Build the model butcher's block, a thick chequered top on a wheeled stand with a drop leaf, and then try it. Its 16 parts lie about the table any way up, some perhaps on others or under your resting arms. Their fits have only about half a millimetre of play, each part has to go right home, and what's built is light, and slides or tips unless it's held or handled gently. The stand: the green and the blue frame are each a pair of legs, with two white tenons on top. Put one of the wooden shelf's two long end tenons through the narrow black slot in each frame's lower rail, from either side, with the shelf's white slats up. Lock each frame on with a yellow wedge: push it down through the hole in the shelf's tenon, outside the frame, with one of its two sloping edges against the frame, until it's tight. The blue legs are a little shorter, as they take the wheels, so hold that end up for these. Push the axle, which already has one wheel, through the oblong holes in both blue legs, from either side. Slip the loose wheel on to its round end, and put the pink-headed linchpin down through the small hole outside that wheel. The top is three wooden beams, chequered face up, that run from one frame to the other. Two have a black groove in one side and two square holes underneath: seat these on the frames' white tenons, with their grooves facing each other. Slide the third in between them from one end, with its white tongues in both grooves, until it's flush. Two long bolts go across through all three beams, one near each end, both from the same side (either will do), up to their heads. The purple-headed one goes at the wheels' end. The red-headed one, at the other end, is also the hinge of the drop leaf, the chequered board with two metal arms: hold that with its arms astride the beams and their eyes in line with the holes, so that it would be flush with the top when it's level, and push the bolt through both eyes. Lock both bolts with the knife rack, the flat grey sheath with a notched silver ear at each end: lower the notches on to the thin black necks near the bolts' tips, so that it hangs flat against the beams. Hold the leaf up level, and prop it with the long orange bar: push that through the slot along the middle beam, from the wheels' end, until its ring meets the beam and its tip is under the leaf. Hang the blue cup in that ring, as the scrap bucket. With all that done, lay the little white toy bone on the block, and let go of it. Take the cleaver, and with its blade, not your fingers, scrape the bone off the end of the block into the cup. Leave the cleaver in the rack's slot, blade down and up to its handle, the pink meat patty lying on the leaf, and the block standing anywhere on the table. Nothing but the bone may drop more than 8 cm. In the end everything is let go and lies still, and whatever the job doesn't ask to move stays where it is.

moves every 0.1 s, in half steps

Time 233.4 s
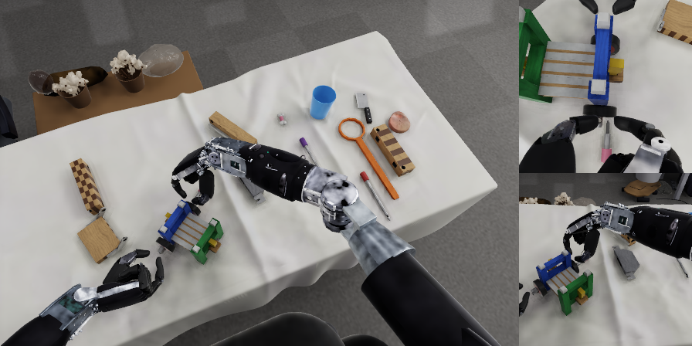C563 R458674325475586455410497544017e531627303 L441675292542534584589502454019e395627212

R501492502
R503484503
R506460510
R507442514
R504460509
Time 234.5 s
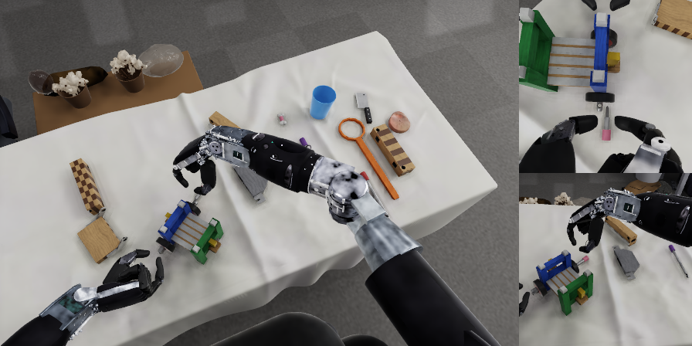C563 R460669331479592465411498546019e534623305 L441675292542534584589502454020e395627212

R520542551540510473507
R514542535535510476506
R504538516518504486505
R499532502
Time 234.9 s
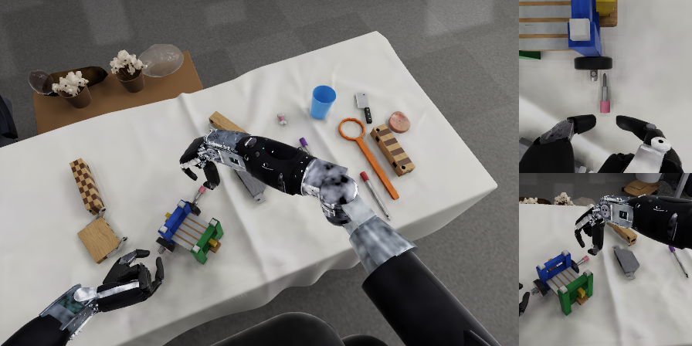C563 R463677337491598484414500551022e531623304 L441675292542534584589502454020e395627212

R499520498
R501508498
hold
hold
R500514500
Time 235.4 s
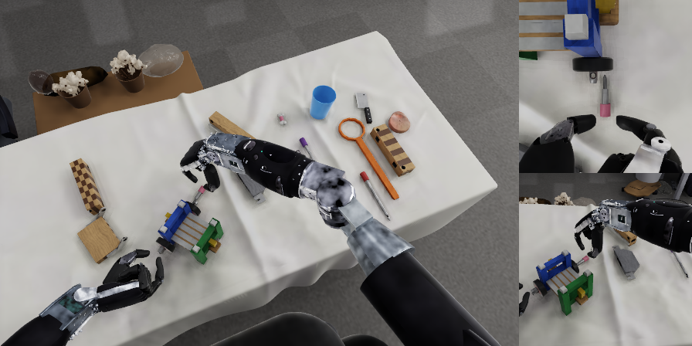C563 R462679337491598484414500551022e530625303 L441675292542534584589502454020e395627212

R500522500
R501524498
R499520498
R499514498
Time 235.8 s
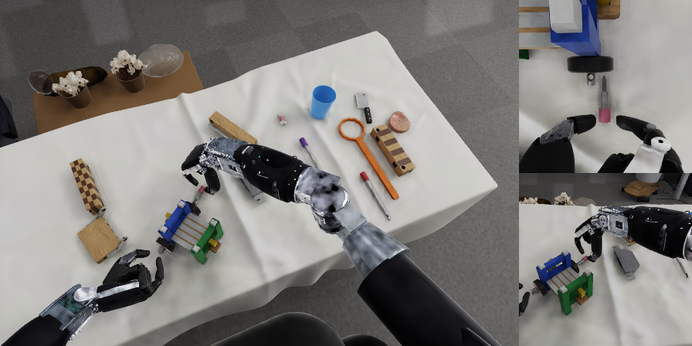C563 R462682337491598485414500551022e528627301 L441675292542534584589502454020e395627212

R501510498
R500510500
R500512500
R501510498
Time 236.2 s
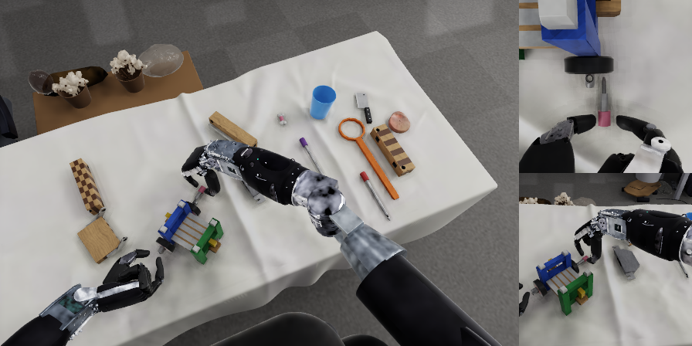C563 R462685337491598484414500551022e527628300 L441675292542534584589502454020e395627212

R501508498502500501496
R501506498
R502504499500500500492
R502504501500500500493
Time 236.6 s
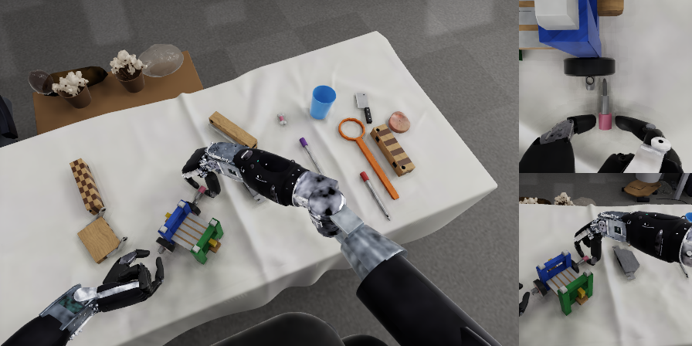C563 R462686336491598485414499551019e527628300 L441675292542534584589502454020e395627212

R500502500500500500483
R500502500500500500485
R500502500500500500492
R500502500500500500492
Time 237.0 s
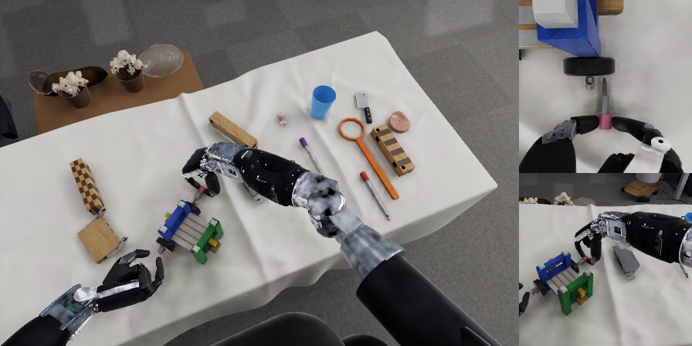C563 R462686336490598485414499551013e527628301 L441675292542534584589502454020e395627212

R500500500500500500492
R500500500
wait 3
R501486498
R503472497
R504452493
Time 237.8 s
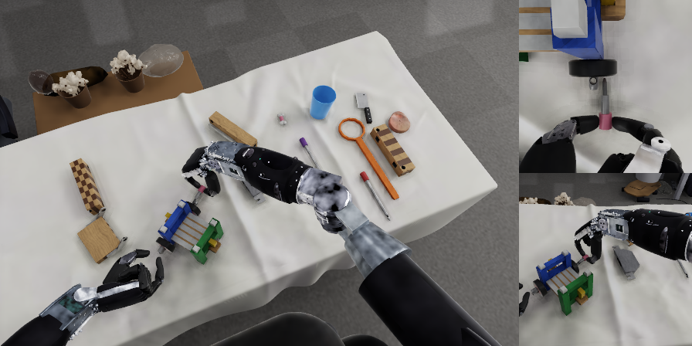C563 R463683335491599485414500551013e530627302 L441675292542534584589502454020e395627212

R505438489
R502458494
R500486500
hold
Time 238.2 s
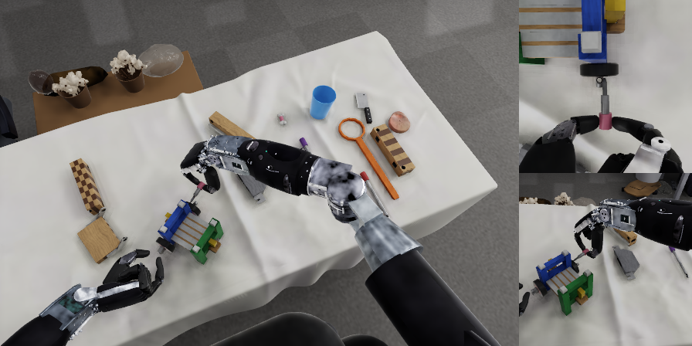C563 R463676334491599486414499551013e535622305 L441675292542534584589502454020e395627212

hold
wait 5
R527462493500518500492
R553426487500534500492
R589434484499544502492
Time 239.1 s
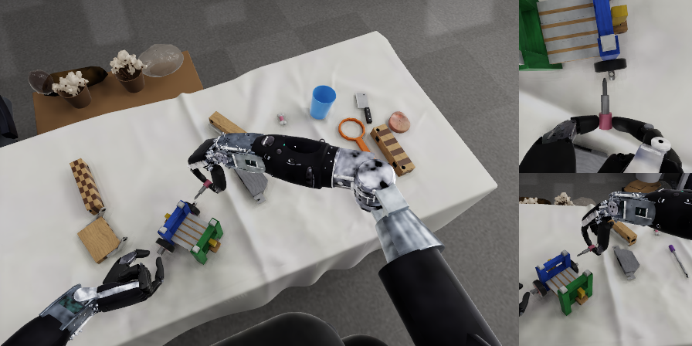C563 R470667332488598487424500566013e548618308 L441675292542534584589502454020e395627212

R610456475499552502492
R623482473499558502492
R624494471499562502492
R624510469499564502492
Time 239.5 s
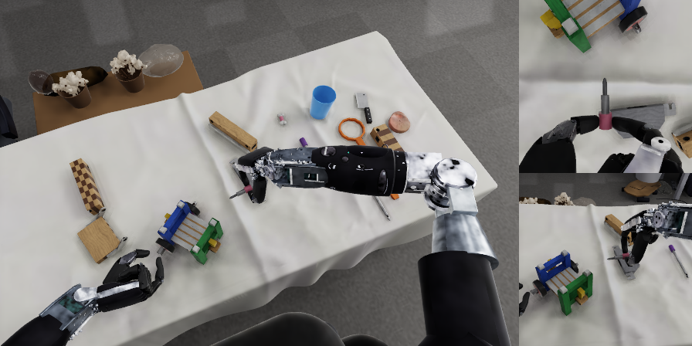C563 R495663326481598494461498592013e574615307 L441675292542534584589502454020e395627212

R622520468499564502492
R613542472499560498492
R618560477501566496492e558454470
R603576480501564496492e546500475
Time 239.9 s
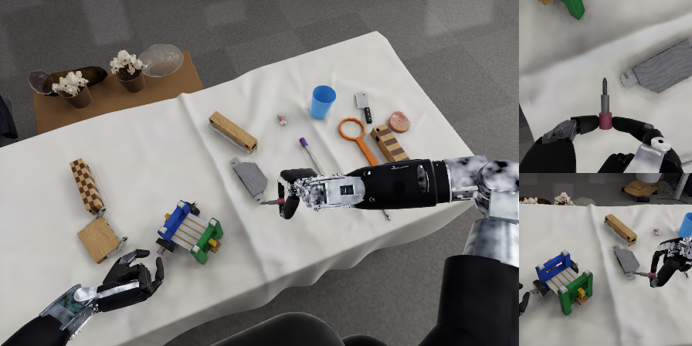C563 R512670321478597501498498600013e587608302 L441675292542534584589502454020e395627212

R577584481499556496492e531532483
R541568486497530497492
R513548491496506499492
R502522501
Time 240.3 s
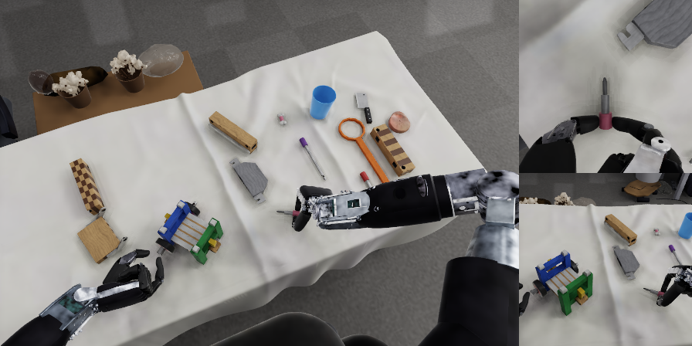C563 R520682319479598504517500599013e589613300 L441675292542534584589502454020e395627212

R502510501e490494506
R501502502e493490504
R501500504
hold
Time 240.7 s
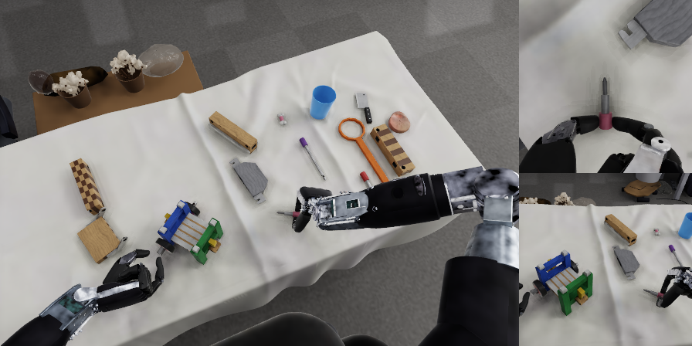C563 R520683319479598504517500599013e589612301 L441675292542534584589502454020e395627212

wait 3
R500506500
R500508500
R500510500
R500510500e485488509
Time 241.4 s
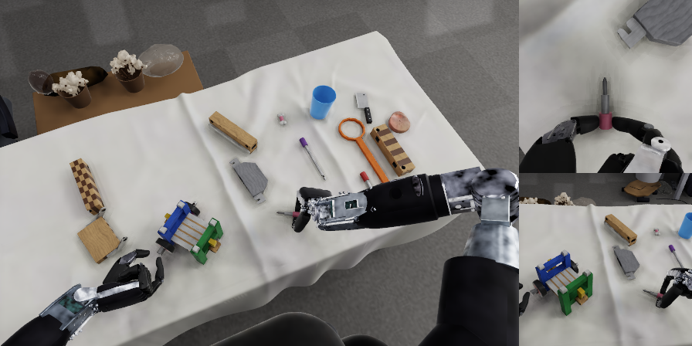C563 R520684319480598504517499599013e588613301 L441675292542534584589502454020e395627212

R501510498e481484509
R498508501
R500506500
R503506497
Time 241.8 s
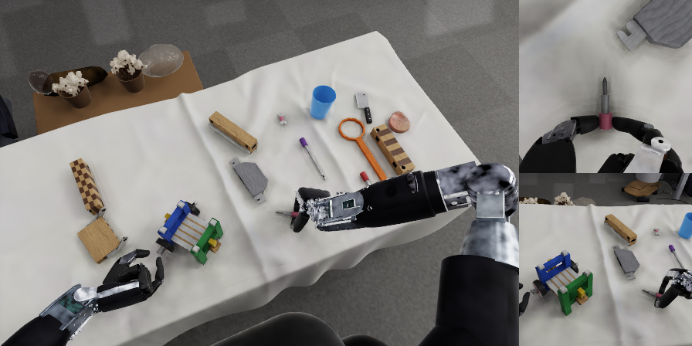C563 R519685320479598505517499599013e586611302 L441675292542534584589502454020e395627212

R505506497
R505506497
R505506497
R505506497
R505506497
R503506497
R505506497
R505506497
R503506497
R505506497
R505506497
R505506497499500498521
R505506497499500498521
R503506497499500498511
R501504498500500500506
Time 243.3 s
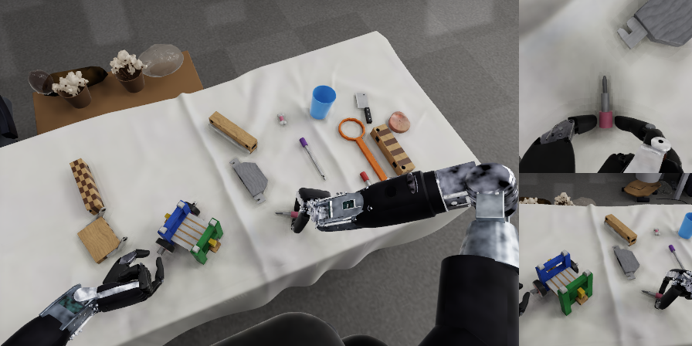C563 R520685320479598505517498599019e586611302 L441675292542534584589502454020e395627212

R501504496500502500505
R501504496498502499505
R503496497
R503486497
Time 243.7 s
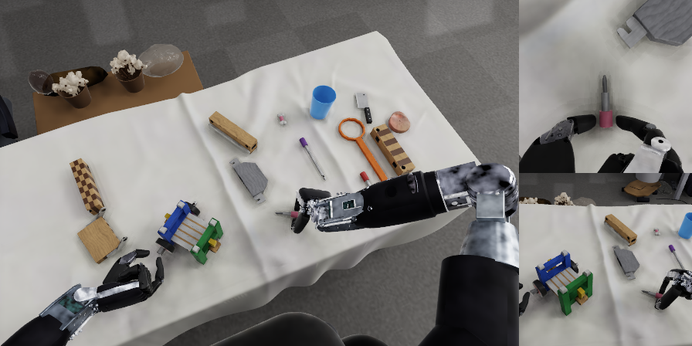C563 R520685320480598505517498599022e586611302 L441675292542534584589502454020e395627212

R505456497
R504432499e513444489
R502454501e506458493
R499484502
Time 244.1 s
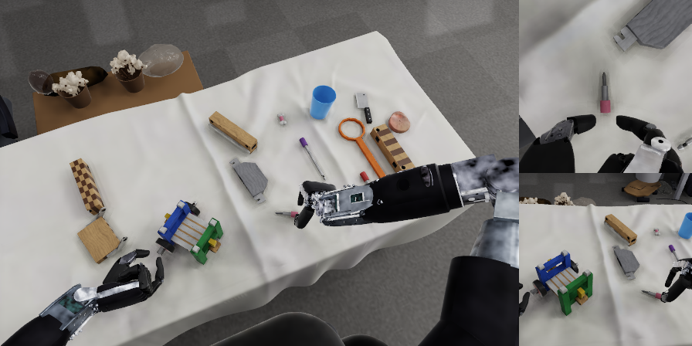C563 R521676319480598505517499598022e588603301 L441675292542534584589502454020e395627212

hold
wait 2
R504496493512492501500
R508490486527486501500
R508488484533484500500
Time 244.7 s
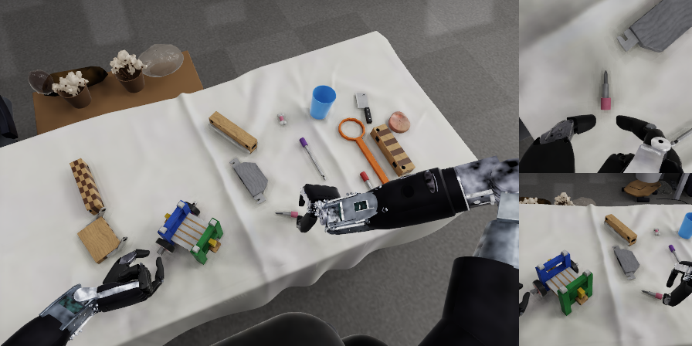C563 R522674318479596517510485598022e590604299 L441675292542534584589502454020e395627212

R508490484535482501500
R508490484539480502500
R516496479539480502500
R514496479541476501500
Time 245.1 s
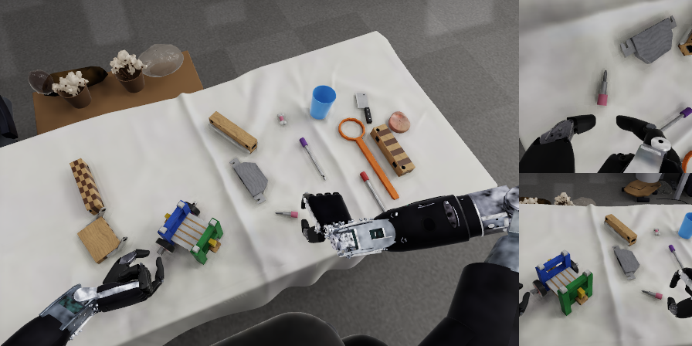C563 R523671315472586542494455589022e599613293 L441675292542534584589502454020e395627212

R511492482546474500500
R511492482546470498500
R510492484549468496500
R510494484551466495500
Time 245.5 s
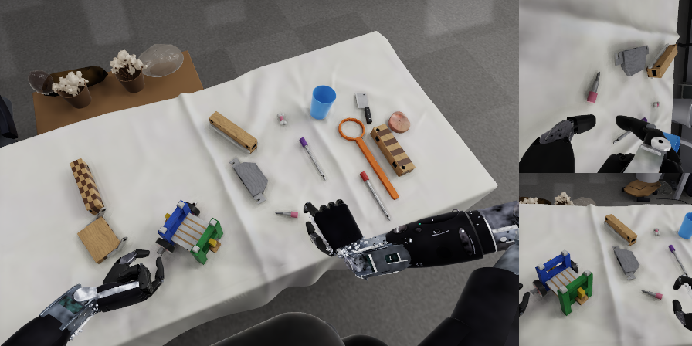C563 R524669312459566563474425561022e603614289 L441675292542534584589502454020e395627212

R512496485550464492500
R514494485550462492500
R516492488550460491500
R517502492549458486500
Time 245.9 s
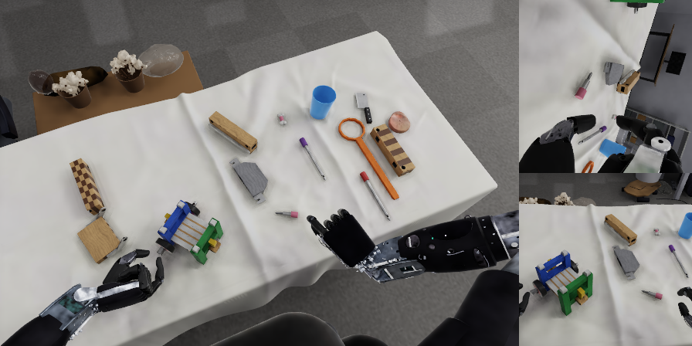C563 R526667308442543569456412518022e605612287 L441675292542534584589502454020e395627212

R515506500549456486500
R508510508550456484500
R504516516548456482500
R497514518546454481500e497508503
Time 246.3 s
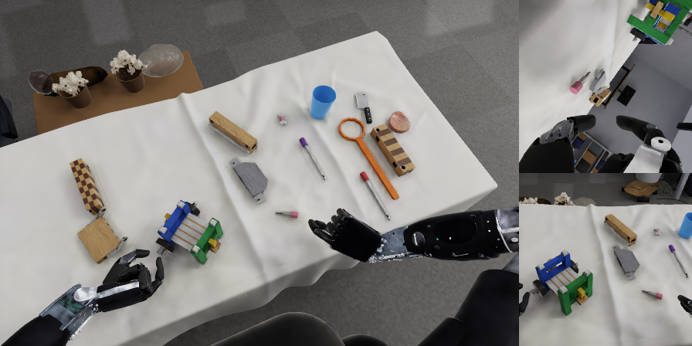C563 R528669310423527558448420469022e605611288 L441675292542534584589502454020e395627212

R497514518546454481500e497508503
R497514518543456478500
R493512519541456478500
R493510519541458478500
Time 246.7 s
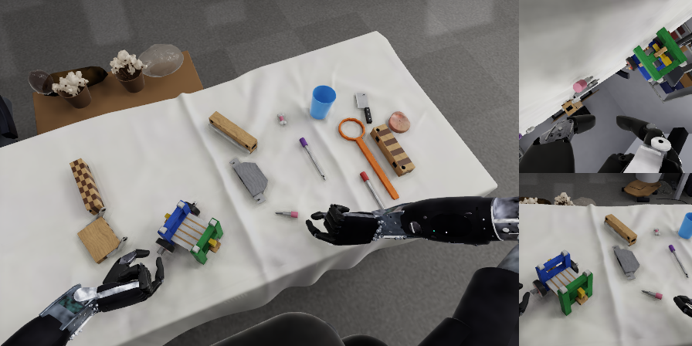C563 R527672313411526537455445429022e603612290 L441675292542534584589502454020e395627212

R493510517539460477500
R492510516535460476500
R492512516533462476500
R492510516531466477500
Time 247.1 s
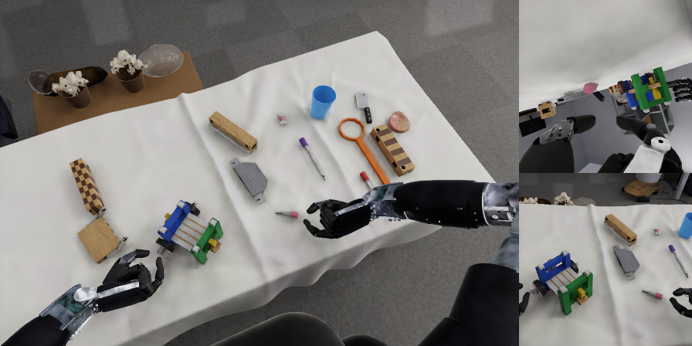C563 R526675316408536519471474408022e598610294 L441675292542534584589502454020e395627212

R492510516529466477500
R492510516527468478500
R491510518524472481500
R492512514518478486500
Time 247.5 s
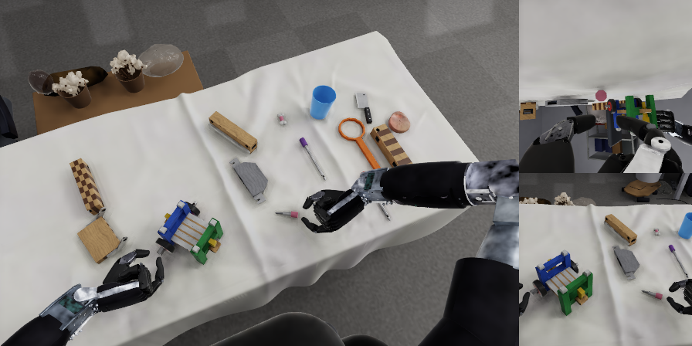C563 R524678319412547507489495401022e591605299 L441675292542534584589502454020e395627212

R491516510513484489500
R495510505508492494500
hold
hold
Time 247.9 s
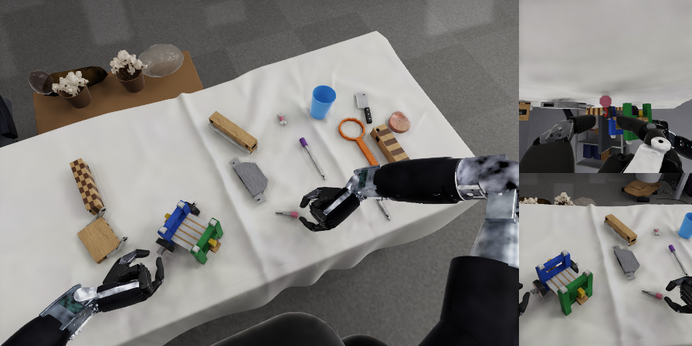C563 R523679320413550505494500400023e588605301 L441675292542534584589502454020e395627212

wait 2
R494512500
R489520501
R489520501
R491516502
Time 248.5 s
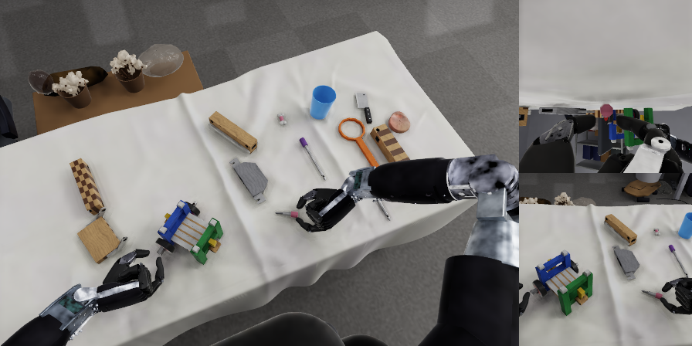C563 R522682320414550505494500400023e586607302 L441675292542534584589502454020e395627212

R494512500
R496510499
R496510501e483498508
R494510500e479496509
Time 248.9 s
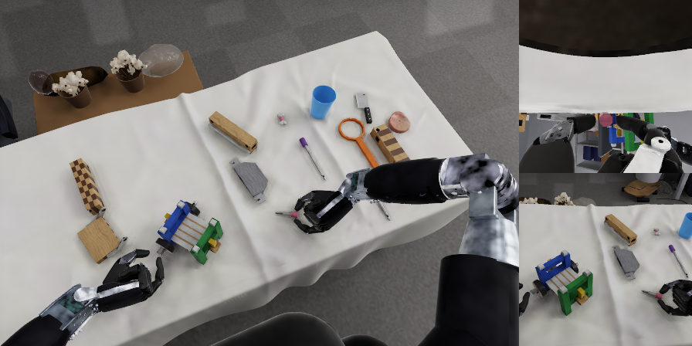C563 R521685320414550505494500400023e584608303 L441675292542534584589502454020e395627212

R493506502
R496504501500502500496
R496504501
R496504499498500501492
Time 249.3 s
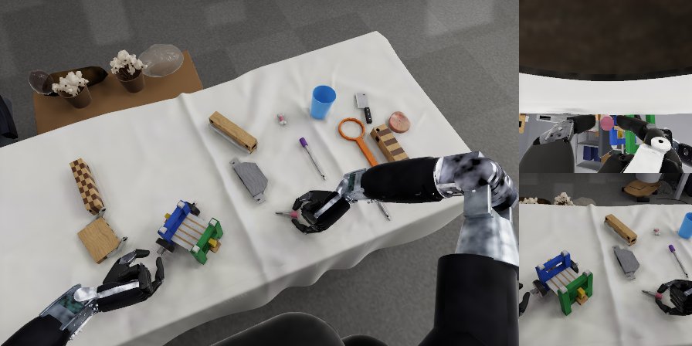C563 R520685320414550505494500400022e582608304 L441675292542534584589502454020e395627212

R496504501498500501493
R498504499500500500483e488496505
R499502498500500500485e489494503
R499502496499498498492
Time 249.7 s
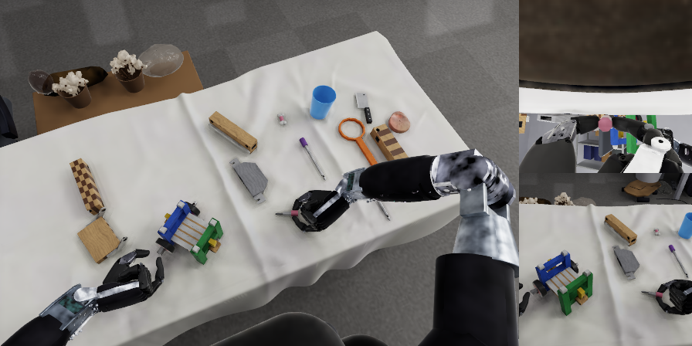C563 R519686321413550506494500400013e581608305 L441675292542534584589502454020e395627212

R499502498498500499492
R501502498500500500492
hold
hold
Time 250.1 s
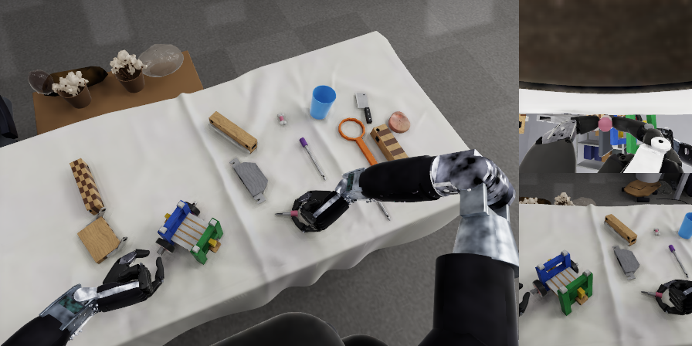C563 R519686320413550506494500400013e581608305 L441675292542534584589502454021e395627212

hold
hold
R501486498
R501472496
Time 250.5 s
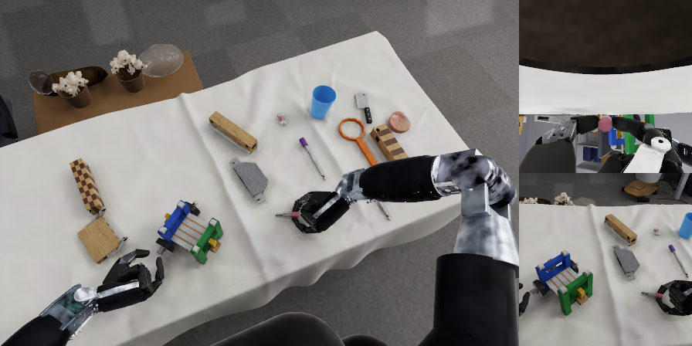C563 R519684320414551505494499400013e582606304 L441675292542534584589502454021e395627212

R503450495
R504438491
R501460496
R499484504
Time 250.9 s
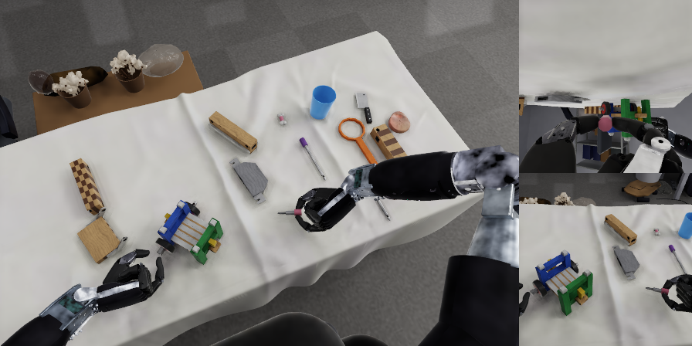C563 R520676318414551505494500400013e585601302 L441675292542534584589502454021e395627212

R499496504
R499496504
R499496504
R499496504
R499496502
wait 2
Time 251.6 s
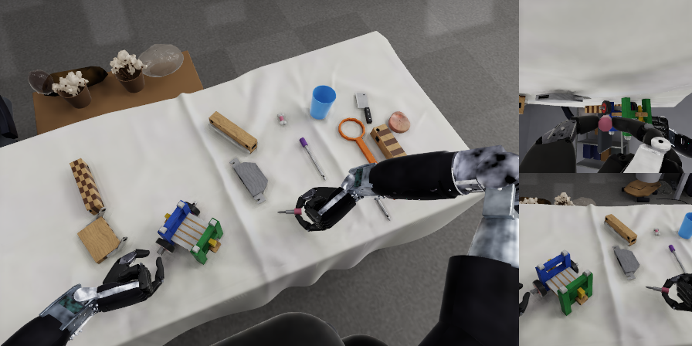C563 R520676318414550505494500400013e585601302 L441675292542534584589502454021e395627212

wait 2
R477494502489510495492
R455486505478522488492
R443482504475526485492
R443482504471530484492
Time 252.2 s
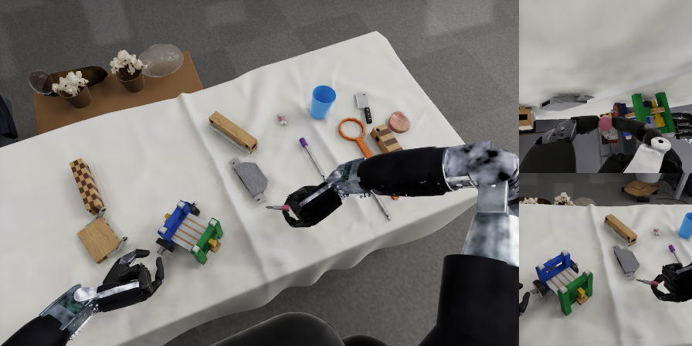C563 R512673320421560511475485404013e582600304 L441675292542534584589502454021e395627212

R444482502465534483492
R446482502464536480492
R445482504462538478492
R445482506459542477492
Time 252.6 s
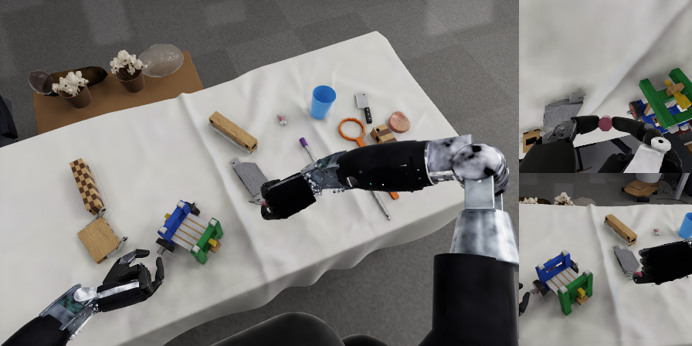C563 R502670320434574513448468421013e576600306 L441675292542534584589502454021e395627212

R445482506457544476492e470518511
R445482504457544476492e468520512
R446484502455546476492
R443484504455544476492
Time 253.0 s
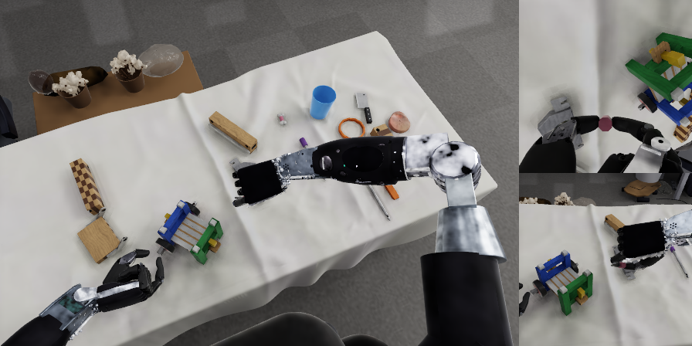C563 R489666321456590503416460464013e568603308 L441675292542534584589502454021e395627212

R443482505457544476492
R445482506457544476492
R443482504459542477492
R443482504461542477492
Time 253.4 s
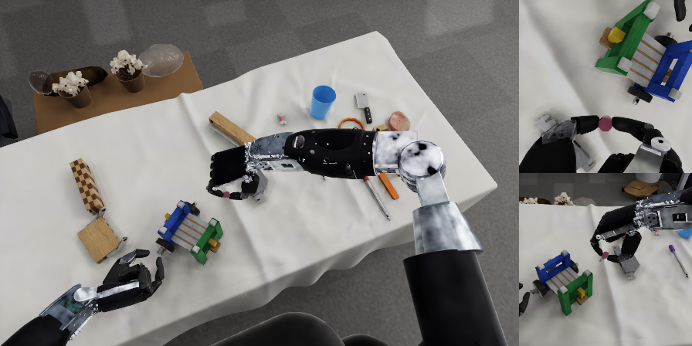C563 R478663323472595485404473508013e556605309 L441675292542534584589502454021e395627212

R443482504462540480492
R445484506464536480492
R443484505468532481492
R443484504471530484492e442524491
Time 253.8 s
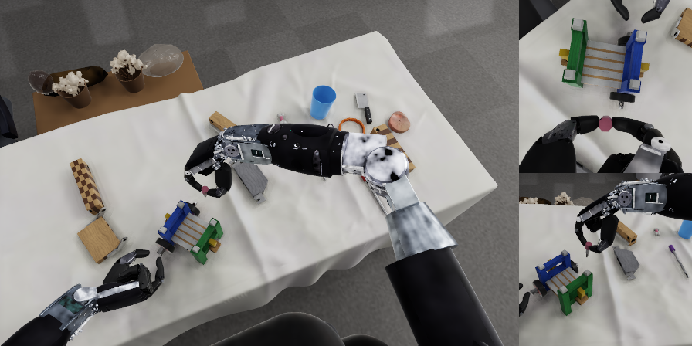C563 R469660324479592468407492536013e546608309 L441675292542534584589502454021e395627212

R448496503478524488492e445528490
R451512504482520491492
R471526501489510495492
R490536497
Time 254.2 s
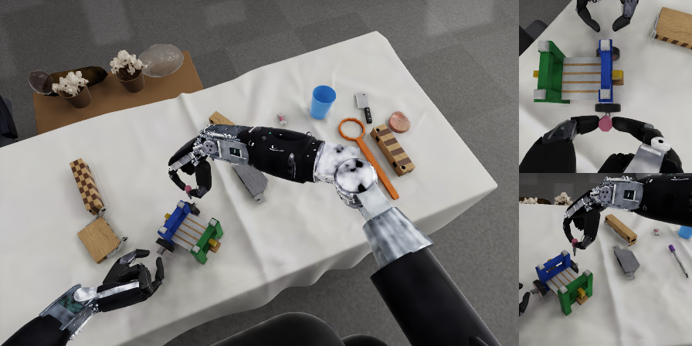C563 R459662324480589459413503549013e535613307 L441675292542534584589502454021e395627212

R500526500
R502510501
hold
hold
R501510498507500498492
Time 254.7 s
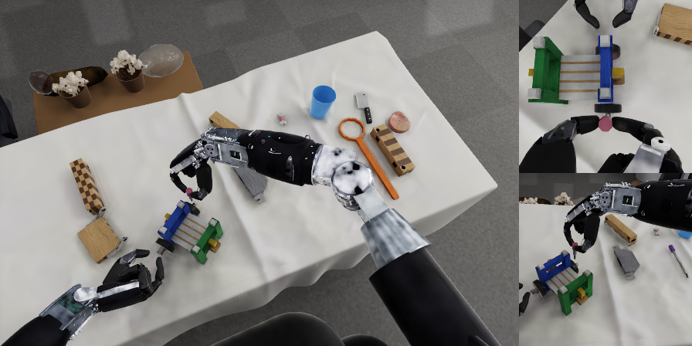C563 R459664324481589459413504549013e535615306 L441675292542534584589502454021e395627212

R501518496509500496492
R500520494510500494492
R500522494512500495492
R500514494505498497492
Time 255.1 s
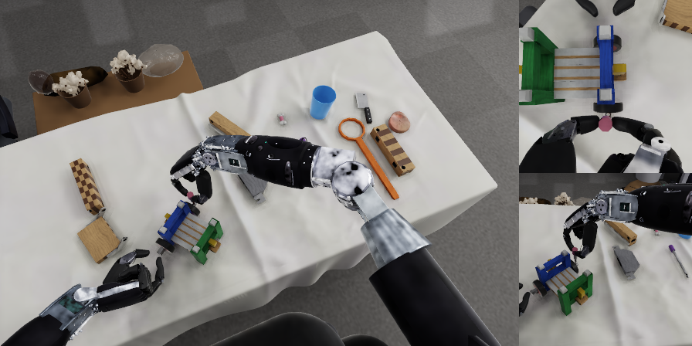C563 R459668323483592466413503550013e535615306 L441675292542534584589502454021e395627212

R501504496
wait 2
R500504500
R499506502
R499506502
